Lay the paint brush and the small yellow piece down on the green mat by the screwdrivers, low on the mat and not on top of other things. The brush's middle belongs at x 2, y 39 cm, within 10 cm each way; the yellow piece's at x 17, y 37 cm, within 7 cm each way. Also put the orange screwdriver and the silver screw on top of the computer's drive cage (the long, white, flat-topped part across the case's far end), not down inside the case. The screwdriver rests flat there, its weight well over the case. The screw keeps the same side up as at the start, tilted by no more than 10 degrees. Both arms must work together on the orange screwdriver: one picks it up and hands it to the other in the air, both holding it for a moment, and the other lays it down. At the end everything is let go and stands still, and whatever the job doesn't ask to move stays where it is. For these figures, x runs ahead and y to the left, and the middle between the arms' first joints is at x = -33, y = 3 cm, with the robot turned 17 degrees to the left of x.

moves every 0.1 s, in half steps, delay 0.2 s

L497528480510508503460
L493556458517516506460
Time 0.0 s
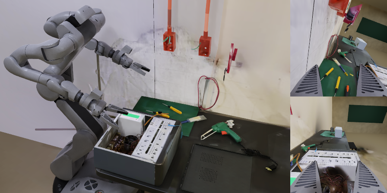C534 R477765580588538470468498405119e332712651 L510763702587535466477467408119e360694744

L491576440524520508460e537556572
L490584433527524509477e548568578
L490590425527528509486
L495590427527526509500
L504592430526522514500
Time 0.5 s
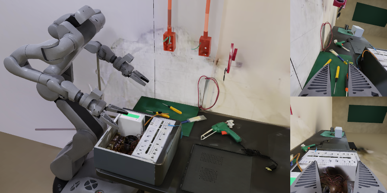C534 R477765580588538470468498405119e332712651 L508780690579547461465483408053e367706753

L514592433527520516500
L528590437525518516500
L535588438523516517500
L535582451518512515500
L533576462514510510500
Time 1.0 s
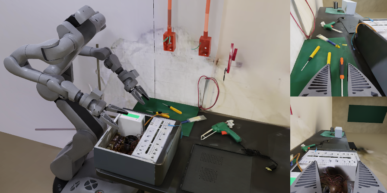C534 R477765580588538470468498405119e332712651 L508804674563567461450497413052e386733755

L521566477508506505500
L511556490
L506530498
L503510501
hold
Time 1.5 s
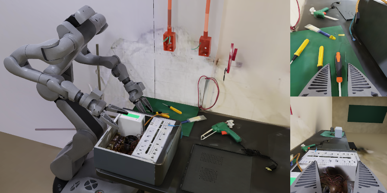C534 R477765580588538470468498405119e332712651 L512821667556574464445500416052e402748750

hold
hold
L501512497498500501485
L502524495500500500485
L501530496500500500493
L501516496
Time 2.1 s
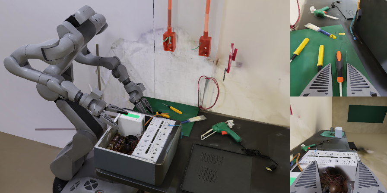C534 R477765580588538470468498405119e332712651 L513823667556574464445500416040e402748750

L501510497
L501512497
L501508497500500500474
L502502499500500500474
L502500499500500500489
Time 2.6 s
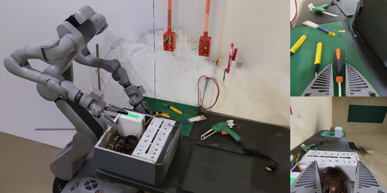C534 R477765580588538470468498405119e332712651 L513828666556574463445500416028e402749749

L500500500500500500492
L500500500500500500492
L500500500500500500492
L502488499
L503478497
L507468495
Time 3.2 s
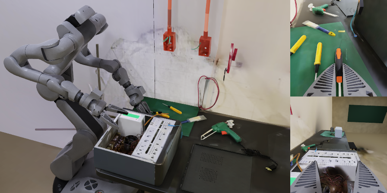C534 R477765580588538470468498405119e332712651 L513827666556574464445500416019e403749749

L505474496
L507474495
L505470496
L507466495
L507468495
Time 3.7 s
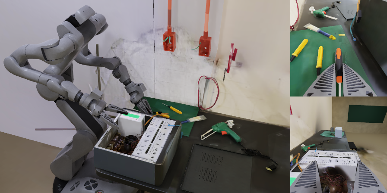C534 R477765580588538470468498405119e332712651 L514822666556574464445500416019e404750748

L506478498
L504488499
L502496499
hold
hold
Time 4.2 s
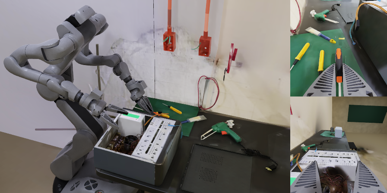C534 R477765580588538470468498405119e332712651 L515817665556574463445500416019e405751747

hold
R511500494495488504460 L514468493496500495490
R520498491489478506460 L529438487495500491490
R532494488488470507460 L541412485493500488490
R538494488486466507477 L547400483491500486490
R539494486484464508485 L550396480490502484490
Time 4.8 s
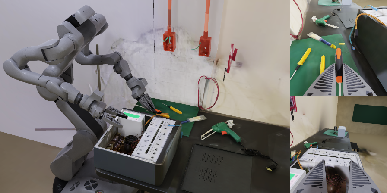C534 R479765578589540477478493403071e333718644 L519809664559571462445500416019e407752747

R539494486484464508500 L549398478492502484490
R539494486484464510500 L545400465494508483490
R539494486484464510500 L541402449494512485490
R539492486484464508500 L531416429499520485490
R539492484484464508500 L524428415503526484490
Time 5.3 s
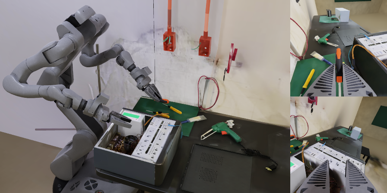C534 R487765574589546499510479403051e338734616 L529785656565561455442501419019e418756744

R539492484482464509500 L511452407508530486490
R539490484482464509500 L498472403513532489490e565520410
R538490482482464509500 L491484399514534493490e566514408
R537490480484464508500 L483488385514538493490e584506420
R537490480484464508500 L481486373514542491490e603496437
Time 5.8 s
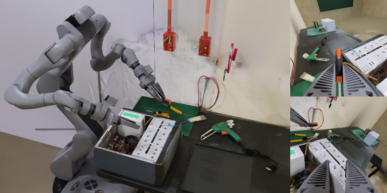C534 R495765570581555518541468414051e350735586 L531773636560556443426512434019e438760736

R538490482482464509500 L491486388514536491490
R536490482482464509500 L496488401513534489490
R536488482482464509500 L497490403513532489490
R537488480481464507500 L491490401514534491490e576472445
R539486477481464507500e578420427 L491490399512534491490e569468438
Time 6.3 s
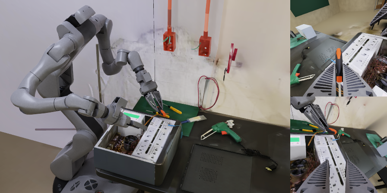C534 R502765565568566534568463436051e366727563 L526771608543560433410523464018e460758721

R538484475481464507500e582408432 L489488395511534490490
R538482471481464507500 L486488397512536491490
R543472467481466505500 L488486398512534491490
R550454452475466503500 L488486398512534491490
R555450463479468501500e626548494 L488488419508528493490
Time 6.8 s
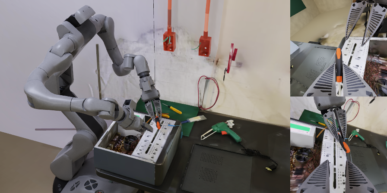C534 R508769563548576544587466464051e385710548 L522771584526566430405532495018e477750708

R560450478484470497500e616520492 L493488441506520493490
R554450491490480495500e580498492 L493494469503510497490e528472483
R544448492494490489500e540490494 L485494482500506500490e518484496
R530462500498498490500 L475506494501506504490
R518480502500500494500 L464514494503508508490
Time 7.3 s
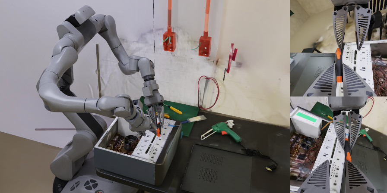C534 R512767557536583543593468485050e402711545 L524768570521568430408538510019e487740698

R518482502 L464516494501508508490
R515484501 L462516495501508508490
R515486501 L462516495501508508490
R515486501 L462516495503508508490
R515486501 L462516495503508508490
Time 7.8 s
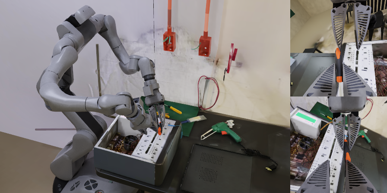C534 R513765557536583543593467486049e404711545 L525767570522568430408539509019e488739699

R515486501 L462516495503508508490
R515486501 L462516495503508508490
R515486501 L462516495501508508490
R515486501 L462516495501508508490
R515486501 L462516495503508508490
R515486501 L464514494503508508490
R515486501 L464514494503508508490
R515486501 L462516495501508508490
R515486501 L462516495501508508490
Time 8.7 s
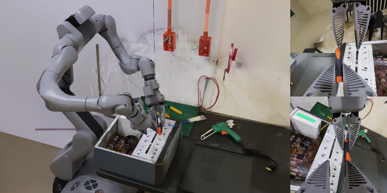C534 R513765557536583543593467486049e404711545 L525767570522568430408539510019e488739699

R515486501 L462516495501508508490
R515486501 L464514494502508506490
R515486501 L464514494502508506490
R510480498 L464514494503508508490
R502476495 L462514495501508508490
R499472492 L464516494501506508490
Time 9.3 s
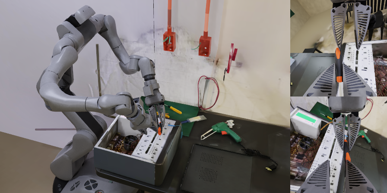C534 R513765557536583543593467486049e403710545 L525767570521568430408539510019e488739699

R497472492 L466516495502506506490
R501480496 L473512495502506506490
R496498499 L496502499
hold
hold
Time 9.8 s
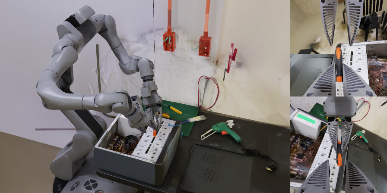C534 R512761556538582543592465485050e401708544 L520769569517570430407535513018e488740699

hold
R510510509
R518524515
R521536518
R521534518
R518528515
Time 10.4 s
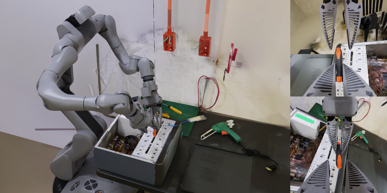C534 R514763558538582543592464485050e402710545 L520769569516570430407535514018e488739699

R517524513
R514518508
R510514505e503494497
R506508500500500500460e501488496
R505492496499500498460
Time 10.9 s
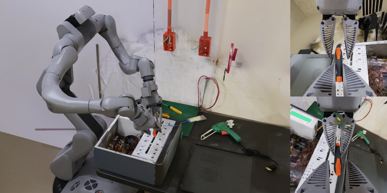C534 R518770562538582543592465486050e405713546 L520769569516570430407535514018e488739699

R503494497499500498476
R499500498500500500490 L504500501
R500500500500500500490 L504500501
R500500500500500500490 L505500502
L505500502
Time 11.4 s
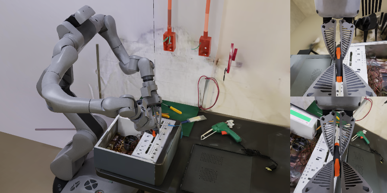C534 R519770561539581543592464486019e405712545 L519769569515570430407535514018e488739698

L504500501
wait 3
L503500501499498498529
L503500501499498498529
L494502500500502500521
L491502499
L490500497
L490500497
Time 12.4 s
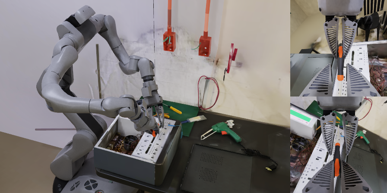C534 R519769561539581543592464486018e405712545 L521769569518569430408536513045e488740699

L493500498
L490480519
L489460540
L519462563498488501473
L543474576497480503473e532488552
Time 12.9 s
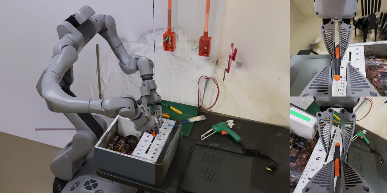C534 R519769561539581543592464486018e405712545 L518767571515569430408535515045e489739700

R493510494502508510490 L560502576498472505488e519498553
R488518490504516518490 L579520571498466505500
R489522487508522521490e510494498 L577530565496466508500
R486524486509524524490e514492497 L575532566496466508500
R490518478507526525490 L573532567496466508500
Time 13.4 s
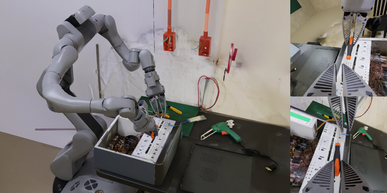C534 R516773560534584543594472478018e406712545 L529765588526568432405531495017e491740710

R492514479506526523490 L568534564495468508500
R489522481508526523490 L568536563495468510500
R491516480508526523490 L568536563496468508500
R501516485504516511490 L564540564496468508500
R514510491 L561546567497468510500
